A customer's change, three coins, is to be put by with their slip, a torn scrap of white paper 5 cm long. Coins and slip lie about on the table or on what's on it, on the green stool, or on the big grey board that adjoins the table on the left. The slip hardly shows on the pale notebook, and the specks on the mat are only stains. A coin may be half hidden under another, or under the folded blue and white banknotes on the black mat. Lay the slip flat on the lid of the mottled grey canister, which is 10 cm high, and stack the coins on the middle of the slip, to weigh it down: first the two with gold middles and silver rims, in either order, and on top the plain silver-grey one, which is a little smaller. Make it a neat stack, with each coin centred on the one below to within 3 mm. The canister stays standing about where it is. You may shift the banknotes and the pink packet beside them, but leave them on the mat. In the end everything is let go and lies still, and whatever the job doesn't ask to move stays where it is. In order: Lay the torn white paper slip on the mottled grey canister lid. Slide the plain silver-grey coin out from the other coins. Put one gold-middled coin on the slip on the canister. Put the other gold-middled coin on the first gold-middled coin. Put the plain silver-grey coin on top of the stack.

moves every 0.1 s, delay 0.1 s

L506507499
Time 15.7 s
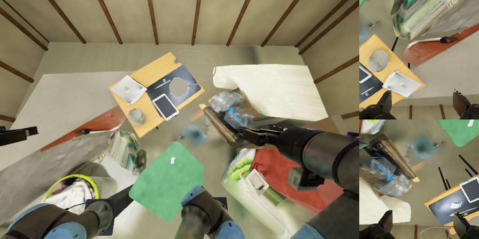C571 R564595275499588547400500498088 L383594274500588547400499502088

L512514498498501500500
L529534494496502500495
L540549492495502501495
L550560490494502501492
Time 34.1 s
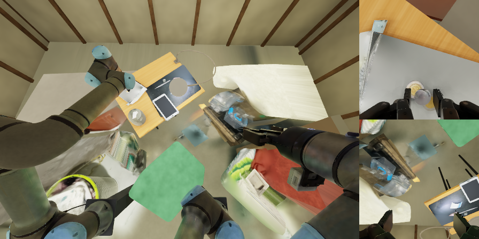C571 R564595275499588547400500498088 L407695374500600499406500534035

L500497501500500500465
L500496501500500500465
L500497501500500500466
L500499500501500500477
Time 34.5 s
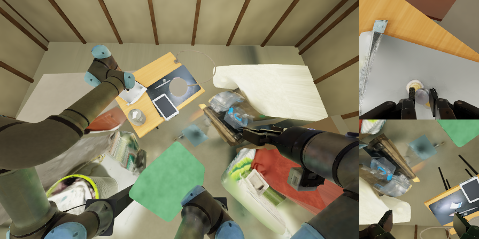C571 R564595275499588547400500498088 L407694374500600499406500534024

L500499501501500500477
L500500500500500500477
hold
hold
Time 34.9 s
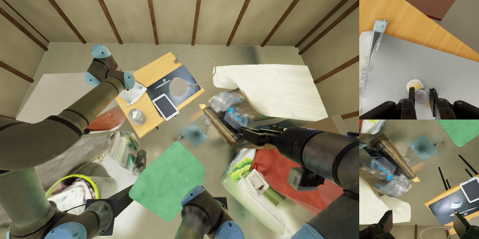C571 R564595275499588547400500498088 L407694374500600500406500534024

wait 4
L500499502
L500497505
L500497519500489500490
L500498530500478500490
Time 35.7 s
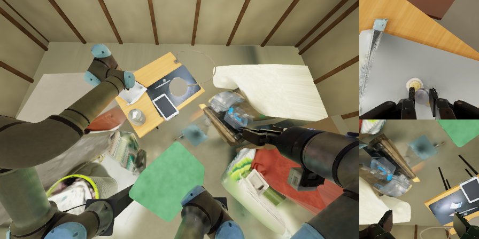C571 R564595275499588547400500498088 L407694374500600500406500534024

L500503533500475500490
L500506526500480500490
L500507514500490500490
L500504507500495500490
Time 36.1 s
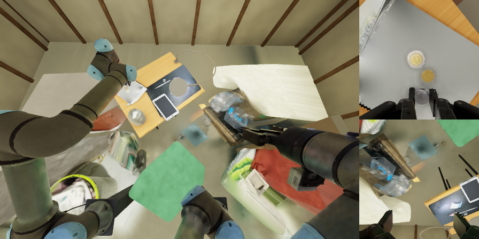C571 R564595275499588547400500498088 L408695385500600499400500507024

L499503501
L499502501
L499502500
L499502500
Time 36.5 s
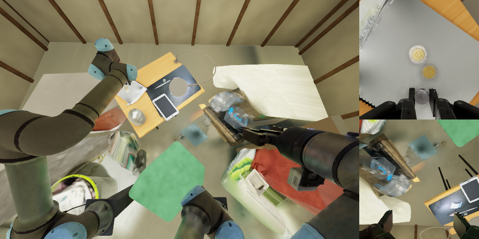C571 R564595275499588547400500498088 L408695386500600500400500505024

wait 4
L499501500500500500514
L499500500500500500512
L499500500500500500514
L500500499500500500507
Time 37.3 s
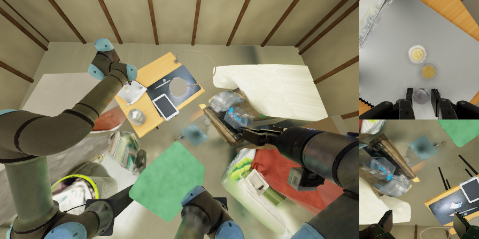C571 R564595275499588547400500498088 L408695386500600500400500505030

L500496498
L500492496
L502491483499492500500
L503493470500484500500
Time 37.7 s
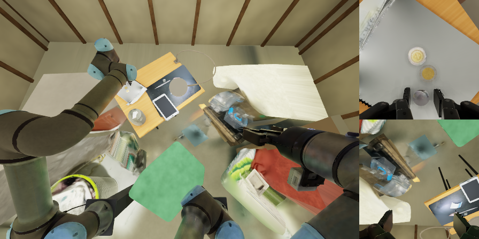C571 R564595275499588547400500498088 L407695385500600499400500504037

L505498463500481500500
L504500465501484500500
L503501477500492500500
L502500486501497500500
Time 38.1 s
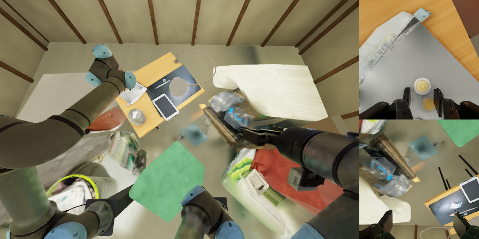C571 R564595275499588547400500498088 L408695373500600499401500484037

L501498497
L501498498
L500497501
L500497501
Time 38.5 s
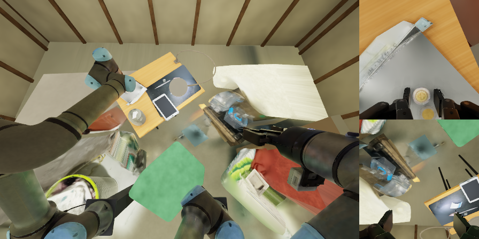C571 R564595275499588547400500498088 L409695370500600499402500483037

L500498501
L500498501
L500498501
L501498501
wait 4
L500501500
L500502500
L500503501
L500504501
L500504500
L500504500
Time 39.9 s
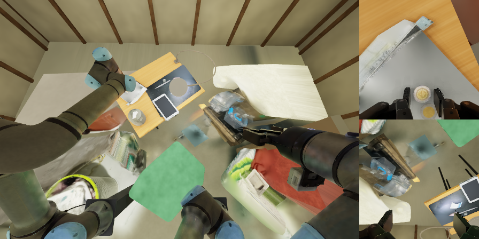C571 R564595275499588547400500498088 L409695371500600500402500483037

L500504500
L500505499
L500505499
L499505499
L499505499
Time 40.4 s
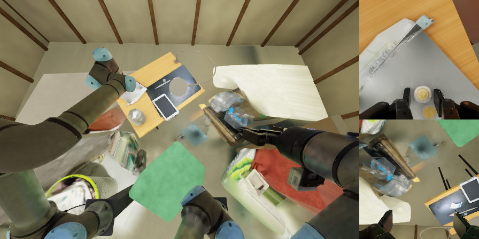C571 R564595275499588547400500498088 L409695371500600500402500483037

L499505499
L499505499
L499505499
L500500500
hold
L500499499
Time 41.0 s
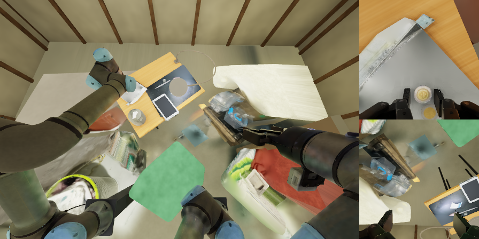C571 R564595275499588547400500498088 L409696371500600500402500483037

hold
hold
hold
L500500500500500500463
L500499500500500500463
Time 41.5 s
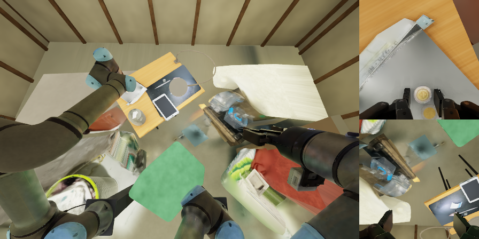C571 R564595275499588547400500498088 L409696371500600500402500483037

L500499500500500500464
L500500500500500500474
L500500500501500500474
L500500500501500500474
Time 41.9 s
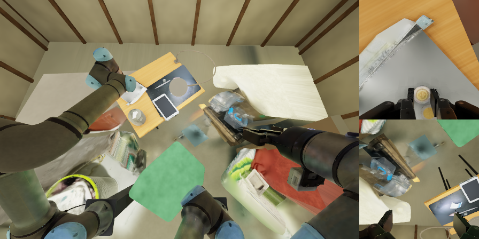C571 R564595275499588547400500498088 L409696371500600500402500483026

hold
hold
L500494500
L500489500
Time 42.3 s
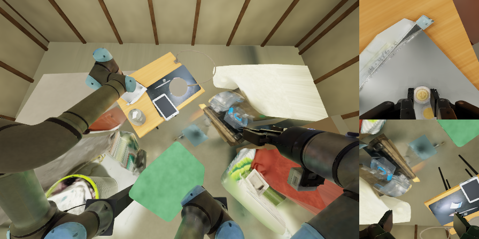C571 R564595275499588547400500498088 L409696371500600500402500483026

L508476485
L516468470
L525464452
L527467447
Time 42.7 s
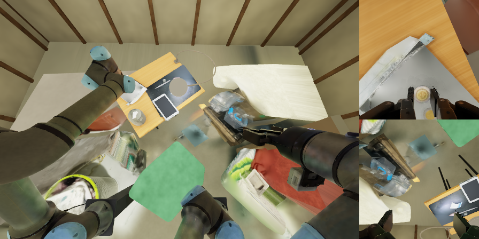C571 R564595275499588547400500498088 L412687364500600500402500483026

L529470441
L529470441
L530470441
L530471441
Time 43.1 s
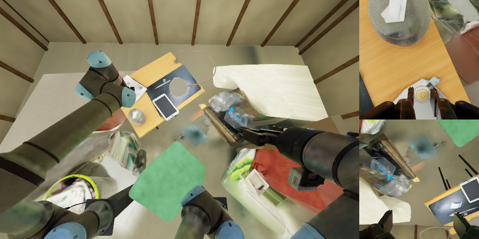C571 R564595275499588547400500498088 L422676343500600500402500483026

L530476439
L531479438
L522499455
L514515472
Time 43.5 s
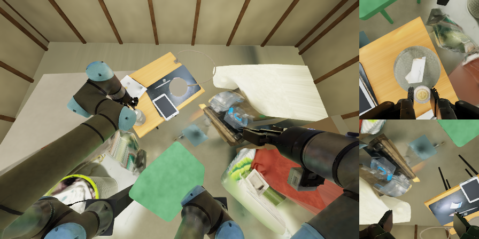C571 R564595275499588547400500498088 L433667322500600501402500483026

L504522491
L502516495
L500508500
L499505499
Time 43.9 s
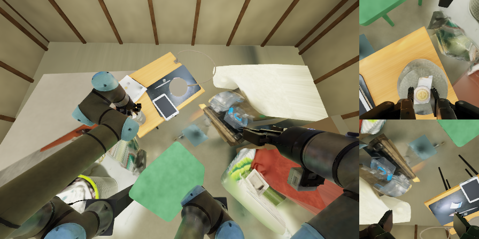C571 R564595275499588547400500498088 L436672317500600501402500483026

L500502500
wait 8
L499502499
L499504498
L499503498
L499502499
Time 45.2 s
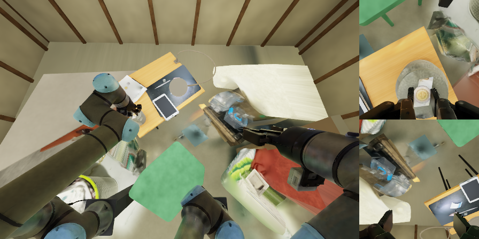C571 R564595275499588547400500498088 L435674317500600501402500483027

L500500499499500500514
L500500499499500500511
L500499500499500500511
L500499501500500500505
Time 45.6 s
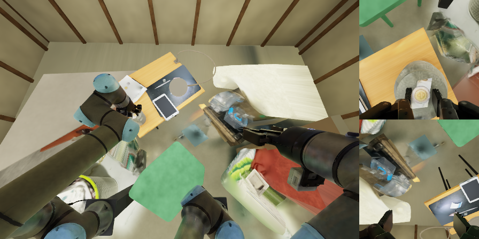C571 R564595275499588547400500498088 L435674316500600500402500483035

L499493502
L499488501
L487490525
L476496548
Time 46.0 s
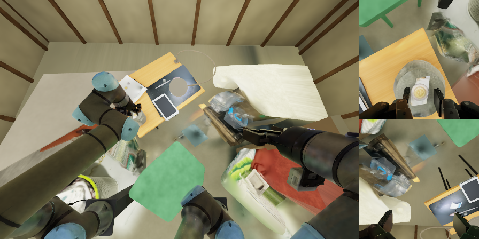C571 R564595275499588547400500498088 L435672317500600500402500483037

L466508566
L466514565
L466519565
L466518565
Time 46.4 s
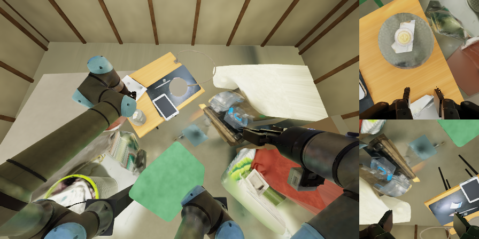C571 R564595275499588547400500498088 L424675339500600500402500483037

L466519565
L466519565
L467524563
L468526562
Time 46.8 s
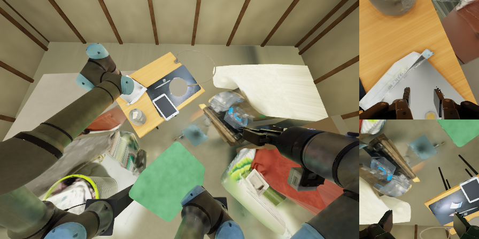C571 R564595275499588547400500498088 L412682363500600500402500483037

L477529542
L486529524
L496523506
L498516504
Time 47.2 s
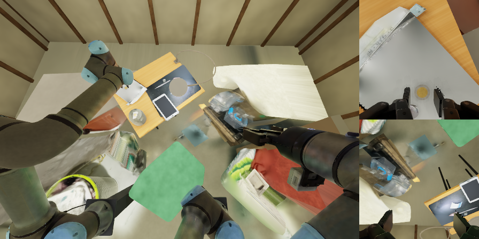C571 R564595275499588547400500498088 L405692377500600500402500483037

L500507500
L500503499
hold
hold
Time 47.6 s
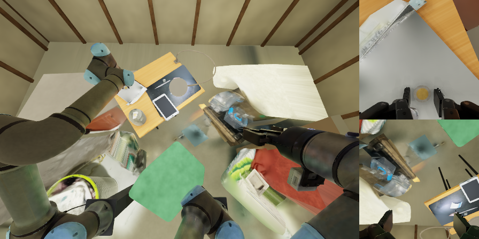C571 R564595275499588547400500498088 L405694378500600500402500483037

hold
L500501500
L500502500
L500503500
L499503500
L499503499
L500503499
L500504500
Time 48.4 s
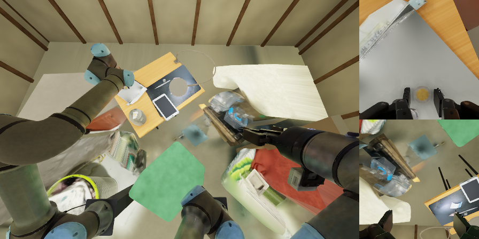C571 R564595275499588547400500498088 L405695378500600500402500483037

L500503500
L500504500
L500503500
L500500500
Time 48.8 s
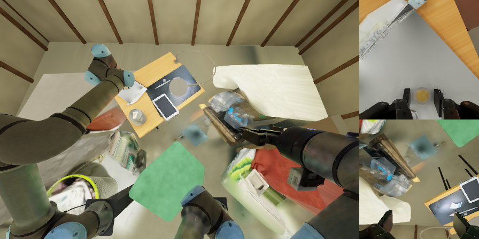C571 R564595275499588547400500498088 L405696378500600500402500483037

hold
hold
L500499500
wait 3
L500499501500500500463
